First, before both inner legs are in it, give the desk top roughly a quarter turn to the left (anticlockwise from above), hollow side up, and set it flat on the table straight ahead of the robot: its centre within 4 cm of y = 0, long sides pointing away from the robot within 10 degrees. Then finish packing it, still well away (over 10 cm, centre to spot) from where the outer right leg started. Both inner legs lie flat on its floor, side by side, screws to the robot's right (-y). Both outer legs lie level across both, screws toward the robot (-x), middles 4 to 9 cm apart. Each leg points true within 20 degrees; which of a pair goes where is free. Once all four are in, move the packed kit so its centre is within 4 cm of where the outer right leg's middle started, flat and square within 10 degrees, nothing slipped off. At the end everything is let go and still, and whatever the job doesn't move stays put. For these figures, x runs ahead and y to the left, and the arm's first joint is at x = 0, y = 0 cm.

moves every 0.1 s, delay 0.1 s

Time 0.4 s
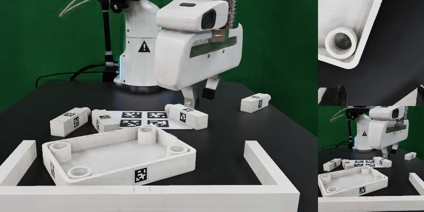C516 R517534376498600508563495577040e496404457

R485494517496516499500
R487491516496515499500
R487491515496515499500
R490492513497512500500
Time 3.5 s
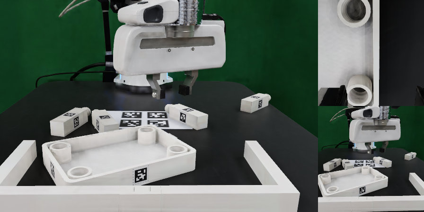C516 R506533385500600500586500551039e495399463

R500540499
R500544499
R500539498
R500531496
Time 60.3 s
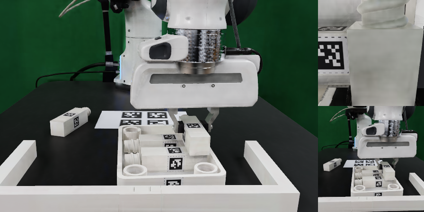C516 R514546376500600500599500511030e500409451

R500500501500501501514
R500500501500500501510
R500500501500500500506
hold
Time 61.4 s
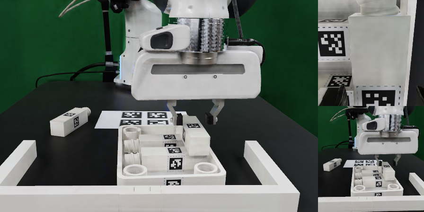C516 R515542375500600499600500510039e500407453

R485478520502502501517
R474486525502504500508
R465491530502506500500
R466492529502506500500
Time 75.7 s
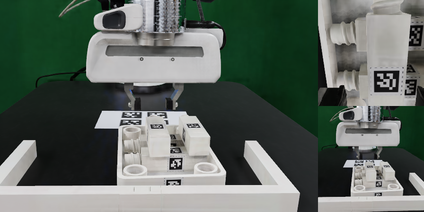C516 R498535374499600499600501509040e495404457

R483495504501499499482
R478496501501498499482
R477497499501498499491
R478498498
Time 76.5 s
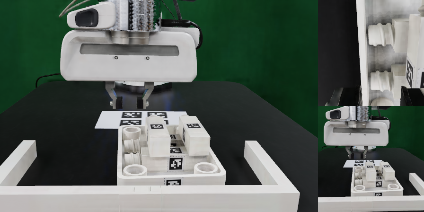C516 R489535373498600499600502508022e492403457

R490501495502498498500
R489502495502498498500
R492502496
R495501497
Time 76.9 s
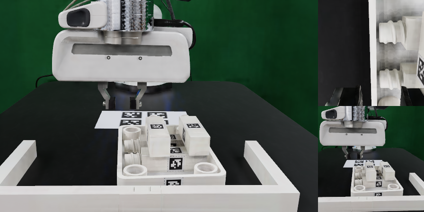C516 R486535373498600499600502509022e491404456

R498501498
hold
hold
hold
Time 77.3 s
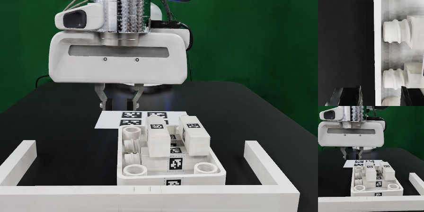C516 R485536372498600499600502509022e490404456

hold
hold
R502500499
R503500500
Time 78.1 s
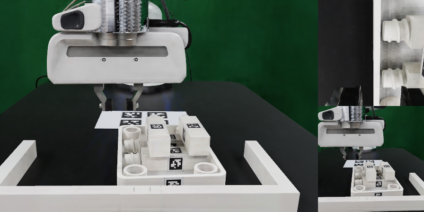C516 R485536372500600501599500510022e490405455

hold
R500513501
R500524501
R500530500
R500532498
R499528496
R499523495
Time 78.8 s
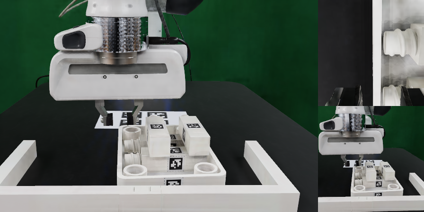C516 R485543373500600503599500510022e490408452

R500517495
R500513496
R500511496
R500510497
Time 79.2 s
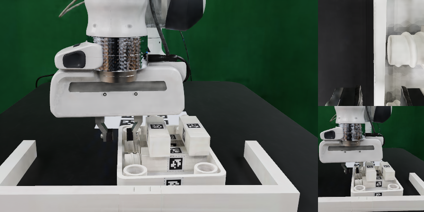C516 R485549373500600503600500510022e490412448

R500510497
R500510497
R500508497
R500505497
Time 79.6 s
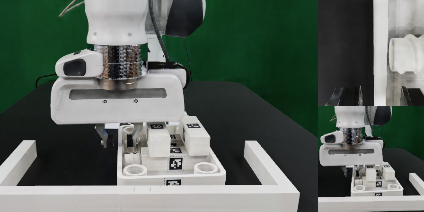C516 R485551373500600503600500510022e490413446

R500502497
R500501497
R500500497
hold
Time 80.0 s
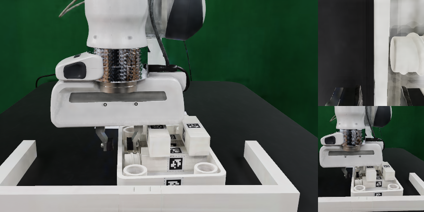C516 R485552372500600502600500510022e490414446

hold
hold
hold
R500500502
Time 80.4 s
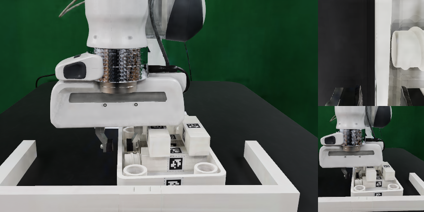C516 R485552372500600501599500510022e490414445

R500499502
R500499502
R500499502
R500499502500500500478
R500499502500500500478
R500499502500500500493
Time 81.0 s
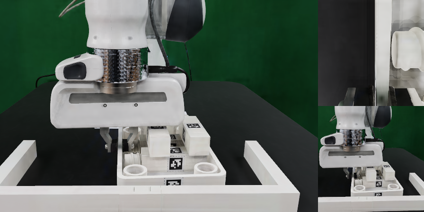C516 R485552372500600501599500510008e490414445

R500499502500500500495
R500499502500500500495
R500499502500500500495
R500492502
R499485503
R498484504
R498482504
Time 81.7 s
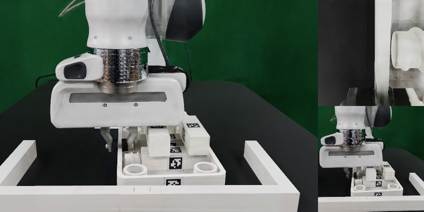C516 R485552372500600501599500510006e490414446

R496483504
R495484505
R487486516
R479488526
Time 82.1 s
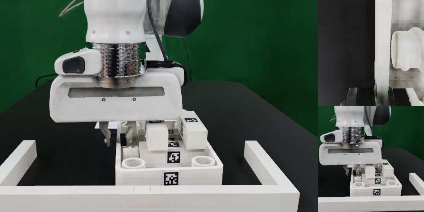C516 R484551374500600501599500510006e489412447

R473488534
R469488538
R468487538
R469486537
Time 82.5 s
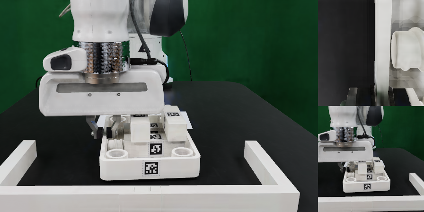C516 R477551382500600501599500510006e486410450

R478486526
R478486525
R476487524
R471488527
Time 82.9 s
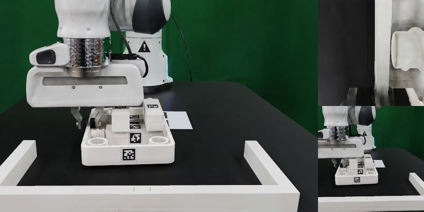C516 R468550394500600502599500510006e481406454

R476489521
R473488521
R472488520
R468488522
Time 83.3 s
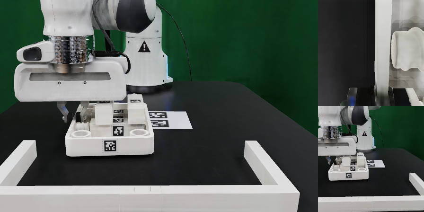C516 R459550402500600502599500510006e477404457

R475489517
R472489517
R472489516
R472489514
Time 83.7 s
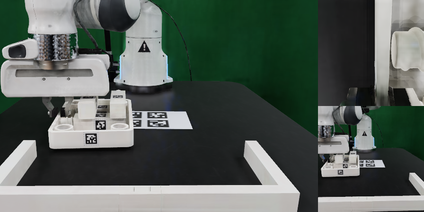C516 R450550409500600502599500510006e473403460

R473489512
R477489510
R483489506
R488490503
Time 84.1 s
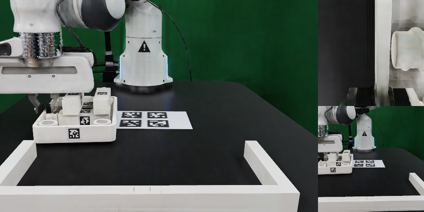C516 R442550414500600502599500510006e469403462

R491491501
R494491499
R496492498
R497494497
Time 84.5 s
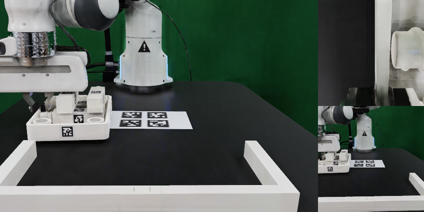C516 R438550416500600501599500510006e467403463

R498496497
R499499497
R499502497
R499503496
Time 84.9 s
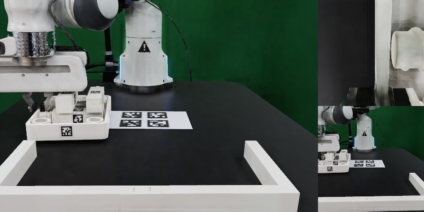C516 R438550416500600501599500510006e467403463

R498505495
R498505495
R498504495
R498502494
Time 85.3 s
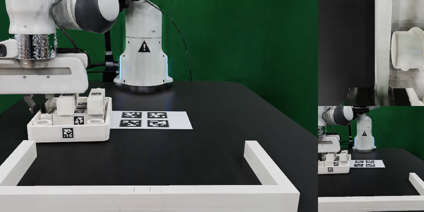C516 R438551417500600501599500510006e466403463

R497501493
R497500493
R497499493
R497499493
R497500494
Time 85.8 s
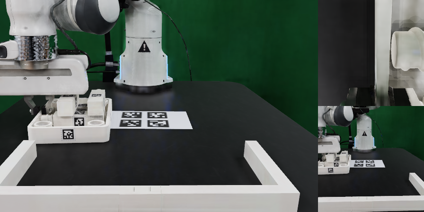C516 R438552417500600501599500510006e466404462

R498500496
R499501498
hold
hold
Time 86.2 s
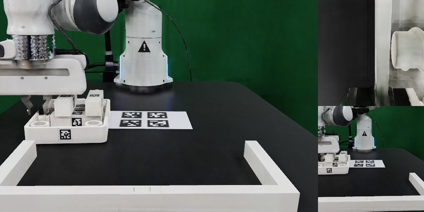C516 R438551415500600500599500510006e466404462

hold
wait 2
R501500501500500500516
R500499500500500500516
R500499500500500500511
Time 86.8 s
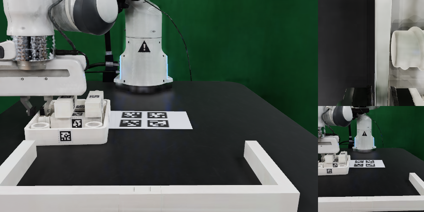C516 R438552415500600500599500510010e466404462

hold
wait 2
R502479505
R504457508
R506437511
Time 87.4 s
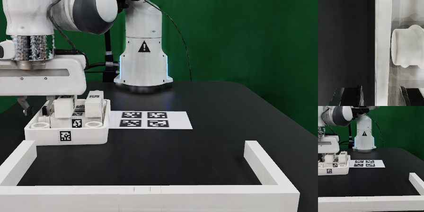C516 R438551415500600501599500510021e467403464

R507422515
R507437517
R507459516
R506482514
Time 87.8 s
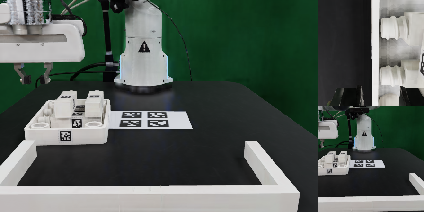C516 R438533415501600500599499510021e473394476

R505497511
R503503508
R502503505
R501502503
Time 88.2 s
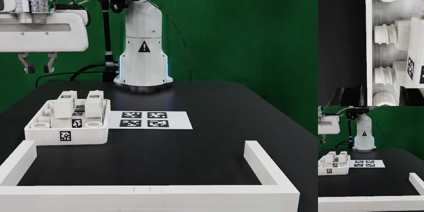C516 R439530418501600500599499511021e476392482

hold
hold
hold
hold
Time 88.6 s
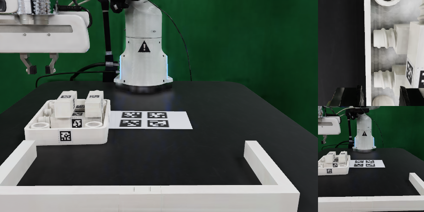C516 R440531419500600501599500510021e476392481

hold
hold
hold
hold
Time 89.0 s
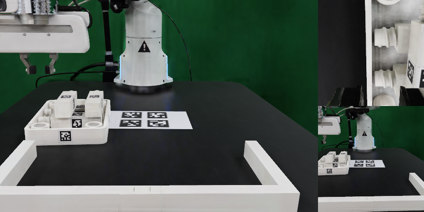C516 R440530418500600500599500510021e476392481

hold
hold
hold
hold
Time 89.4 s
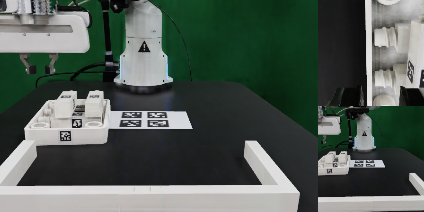C516 R440530418500600500599500510021e476392481

hold
hold
hold
hold
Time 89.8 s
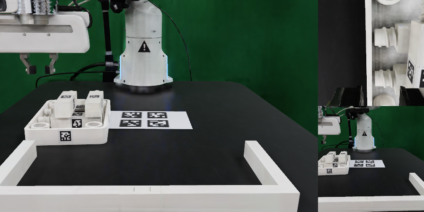C516 R440530418500600500599500510021e476392481

hold
hold
hold
hold
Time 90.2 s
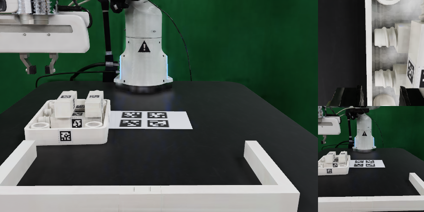C516 R440530418500600500599500510021e476392481

done
